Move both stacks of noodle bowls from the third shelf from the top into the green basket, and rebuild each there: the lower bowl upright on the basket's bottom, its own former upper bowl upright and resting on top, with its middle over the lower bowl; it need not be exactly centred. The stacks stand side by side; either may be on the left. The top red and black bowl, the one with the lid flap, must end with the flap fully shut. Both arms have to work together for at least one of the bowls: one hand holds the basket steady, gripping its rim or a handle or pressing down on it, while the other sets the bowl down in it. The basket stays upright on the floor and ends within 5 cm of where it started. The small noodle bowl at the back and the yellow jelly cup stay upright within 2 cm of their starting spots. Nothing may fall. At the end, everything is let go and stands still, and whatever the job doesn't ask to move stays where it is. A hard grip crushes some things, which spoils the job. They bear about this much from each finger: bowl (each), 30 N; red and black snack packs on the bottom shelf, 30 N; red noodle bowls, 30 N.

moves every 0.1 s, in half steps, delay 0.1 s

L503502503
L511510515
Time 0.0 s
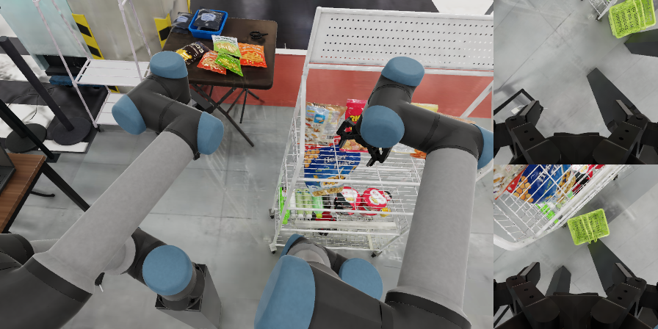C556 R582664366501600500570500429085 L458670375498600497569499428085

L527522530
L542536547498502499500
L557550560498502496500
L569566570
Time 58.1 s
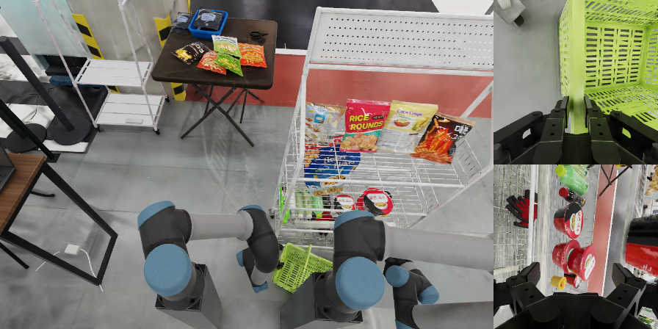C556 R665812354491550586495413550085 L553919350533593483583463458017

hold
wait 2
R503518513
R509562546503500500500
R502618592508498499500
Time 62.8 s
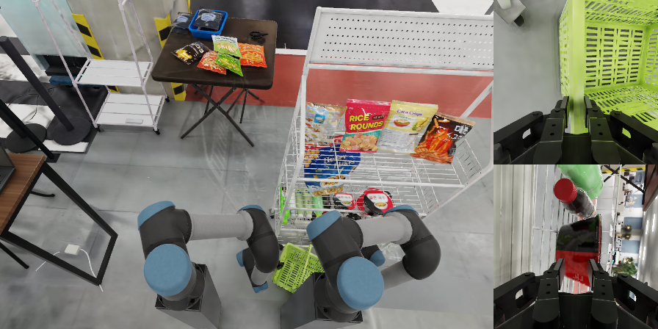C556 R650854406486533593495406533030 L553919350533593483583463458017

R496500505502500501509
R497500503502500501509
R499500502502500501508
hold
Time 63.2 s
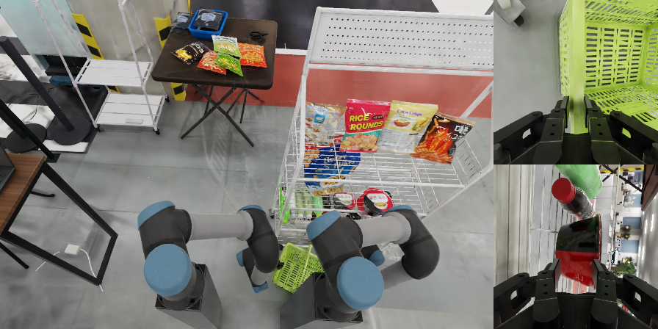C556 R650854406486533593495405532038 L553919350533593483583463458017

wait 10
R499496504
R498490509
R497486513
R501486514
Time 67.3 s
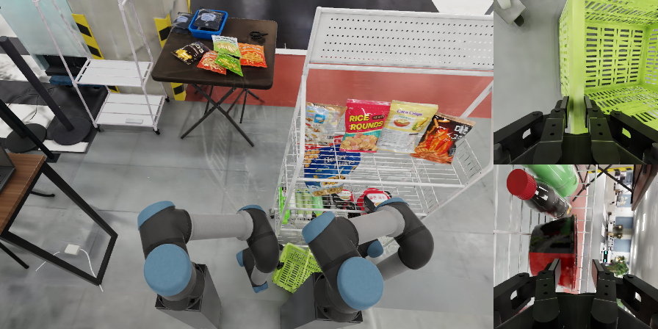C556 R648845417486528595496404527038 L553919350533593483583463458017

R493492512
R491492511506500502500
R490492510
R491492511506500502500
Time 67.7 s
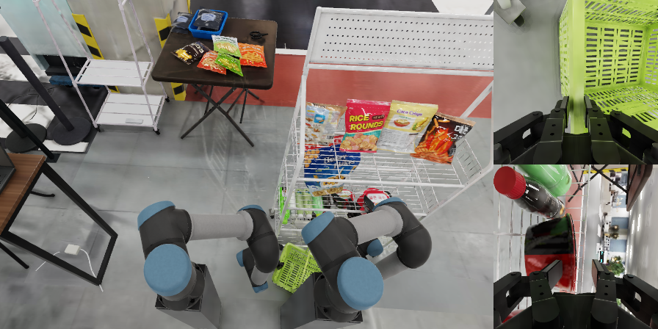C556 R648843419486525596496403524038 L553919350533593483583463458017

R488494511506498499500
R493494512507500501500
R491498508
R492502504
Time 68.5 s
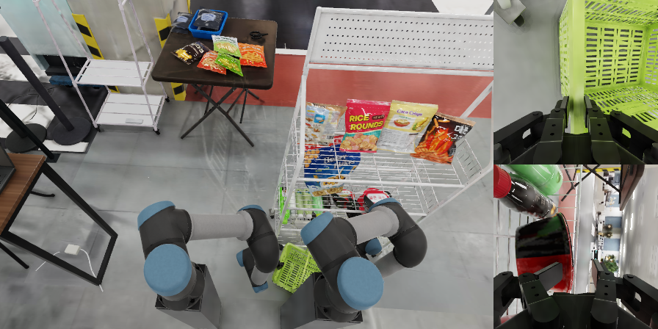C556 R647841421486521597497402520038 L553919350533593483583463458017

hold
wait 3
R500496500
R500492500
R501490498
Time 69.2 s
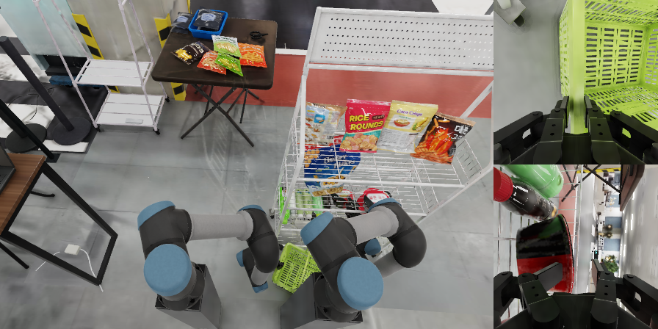C556 R646841421486521597497402520038 L553919350533593483583463458017

R504488501
R504486501
R506484502
R506488502
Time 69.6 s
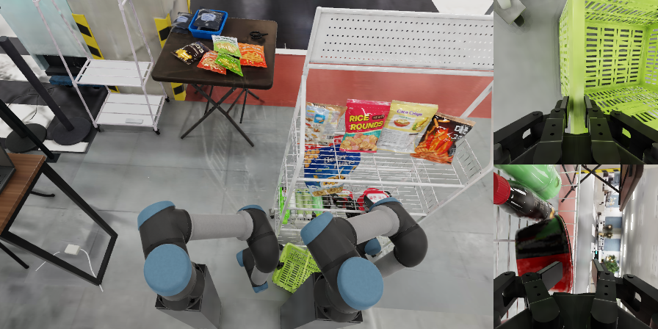C556 R646840420485521597497402521038 L553919350533593483583463458017

R509492502
R507494501
R506494502
R506494502
R506496502
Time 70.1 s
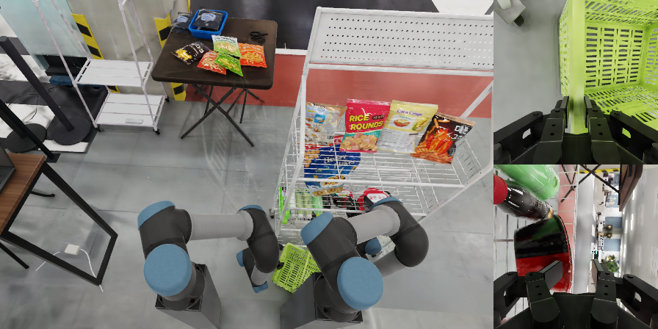C556 R646839421485521597497402520038 L553919350533593483583463458017

R503498500
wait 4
R500496500
R500494497
R500490497
R500490497
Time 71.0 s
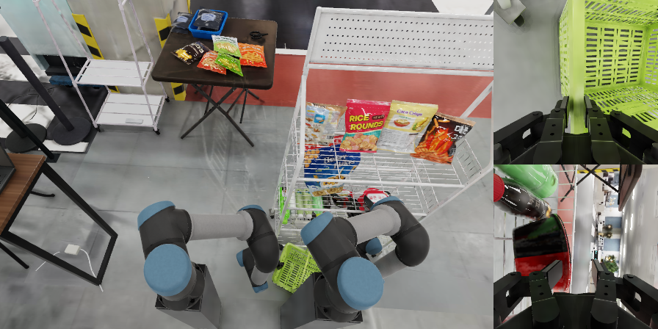C556 R647838420486521597497402520038 L553919350533593483583463458017

R501494498
hold
hold
hold
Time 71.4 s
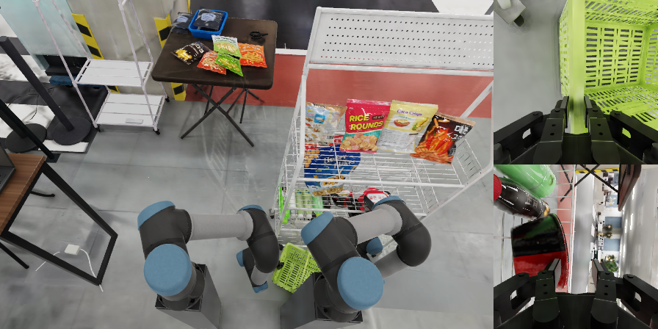C556 R647837420486521597497402520038 L553919350533593483583463458017

hold
R500500500493500499500
R499500502484500497500
R500500503477500497500
R499500504477500497500
R500504503486500499500
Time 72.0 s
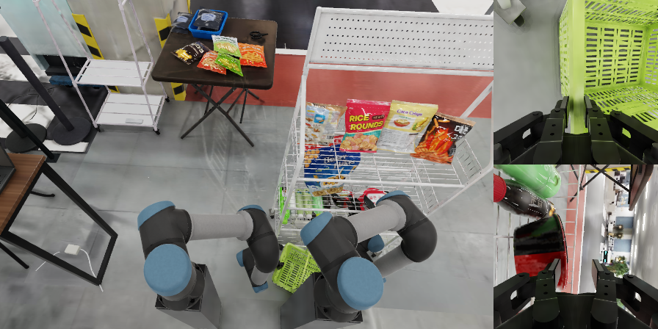C556 R647837420486530594496405530038 L553919350533593483583463458017

R500506500
R498510499
R497512497
R495516496
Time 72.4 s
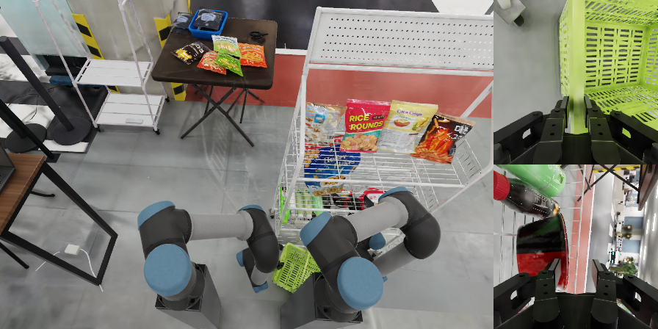C556 R647838421486534593495406534038 L553919350533593483583463458017

R497516495
R495512496
R497510495504500501500
R495508493509500502500
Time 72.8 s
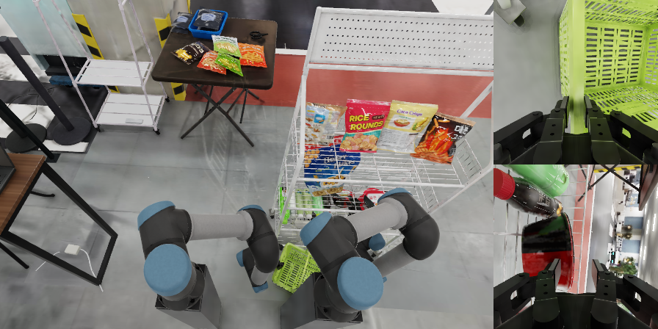C556 R648839420486534593495406533038 L553919350533593483583463458017

R495510493510500503500
R495510493510500503500
R495510496506500502500
R495508493506500502493
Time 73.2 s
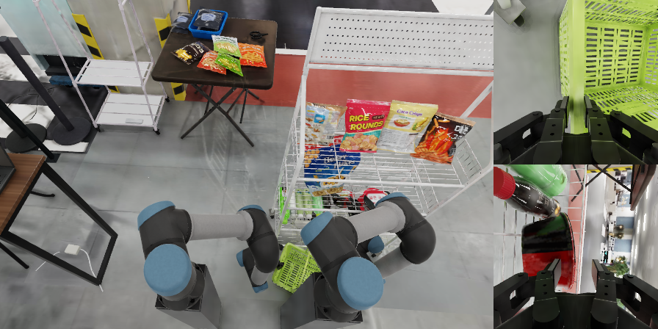C556 R648840419486527595496404527038 L553919350533593483583463458017

R494508495506500502493
R495508493506500502494
R495510496504500501500
R495510496504500501500
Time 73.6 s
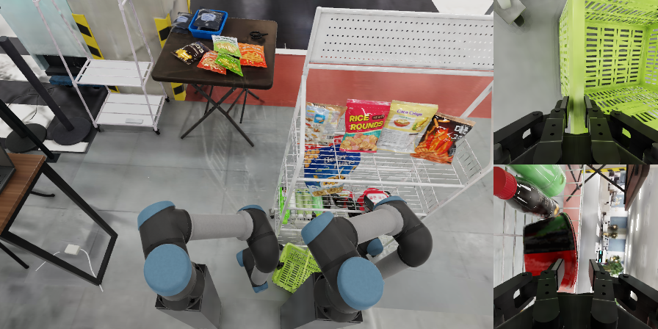C556 R648841419486524596496403524031 L553919350533593483583463458017

R495510496
R495508496503500503492
R495508496503500503492
R495508496503500503492
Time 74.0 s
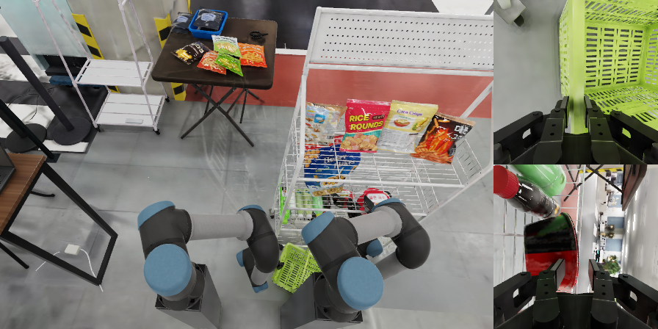C556 R648841419486521597496402521023 L553919350533593483583463458017

R494510495
R495510496
R495512496499500502492
R495510496499500502492
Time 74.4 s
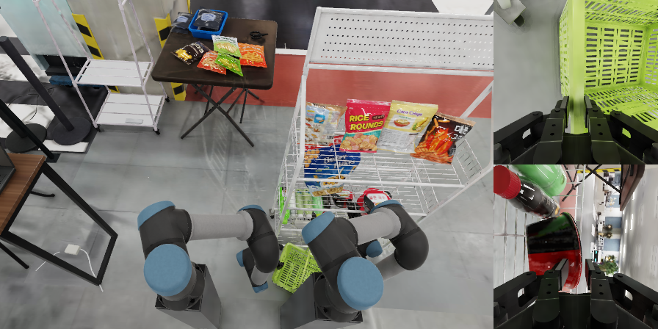C556 R648842418486521597496402520022 L553919350533593483583463458017

R495510496499500502489
R494508498
R494506498
R494506498
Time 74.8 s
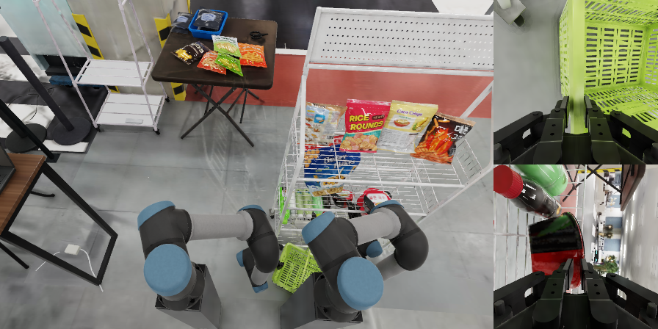C556 R648843418486521597497402521011 L553919350533593483583463458017

R494506498
R496504499
hold
hold
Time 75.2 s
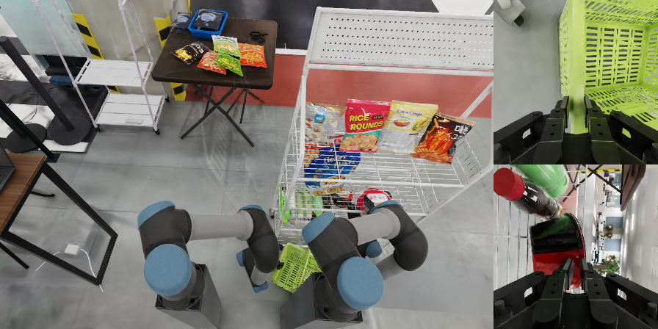C556 R647843418485521597497402521011 L553919350533593483583463458017

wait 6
R501502498496500499500
R500502497491500498500
R501502496487498497500
R504500498485498496500
R507500498485498496500
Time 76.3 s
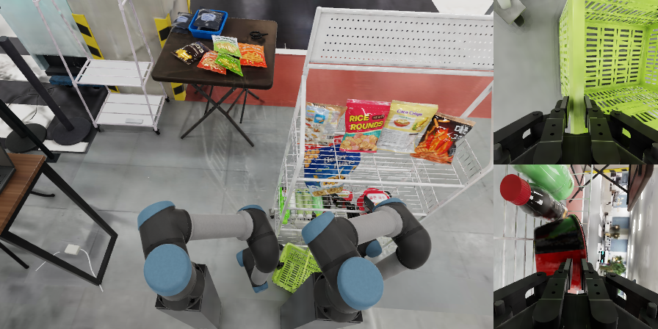C556 R647845417485528595496404528011 L553919350533593483583463458017

R508498499485498496500
R508500499491498498505
R507500501497498497505
R507502501501500498510
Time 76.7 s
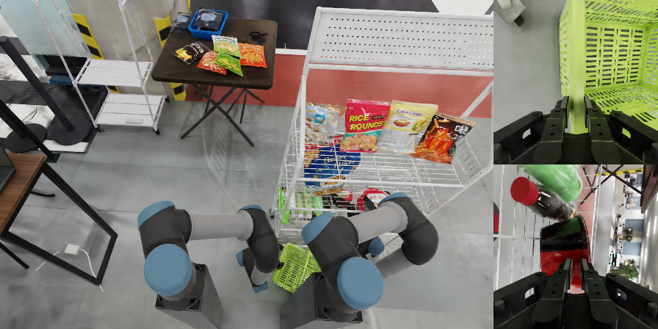C556 R647845417484535593495406534014 L553919350533593483583463458017

R506504499501500498505
R506506499500500500510
R504506498500498500506
R504506498500498500511
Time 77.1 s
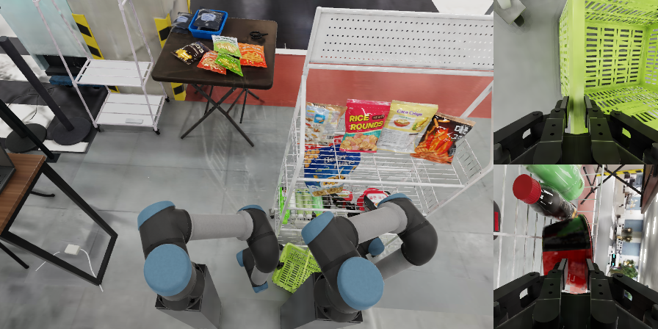C556 R647846417484534593494406534027 L553919350533593483583463458017

R504506498500498500506
R504508498500500500510
R504508498500500500505
R504508498500500500510
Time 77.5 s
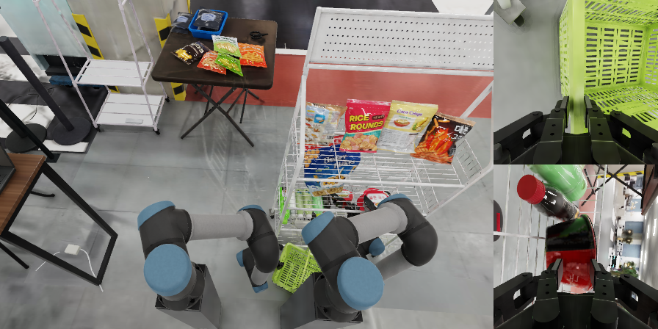C556 R647848416483534592494406534038 L553919350533593483583463458017

R504508498500498500506
R503506500500500500505
R503506500500500500506
R503506500500500500505
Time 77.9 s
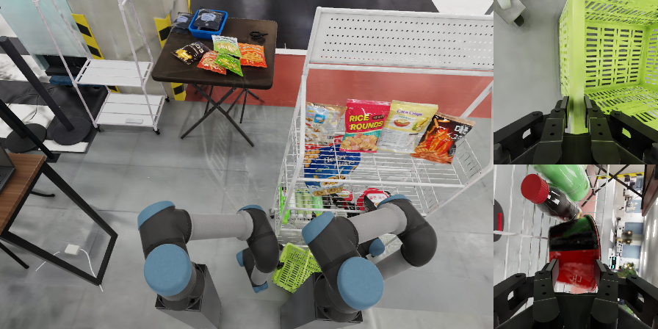C556 R647848416483534592494406534044 L553919350533593483583463458017

R503508500500498500505
R503506500503500500505
R503506500504500501506
R500506500504500501505
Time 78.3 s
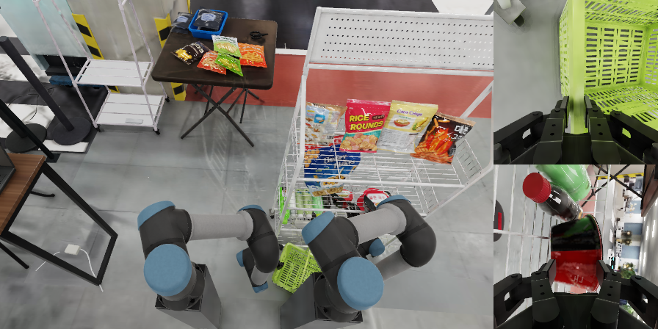C556 R648849416482534593493406533051 L553919350533593483583463458017

R502504501
R502506501503500500500
R502506501
R502506501503500503508
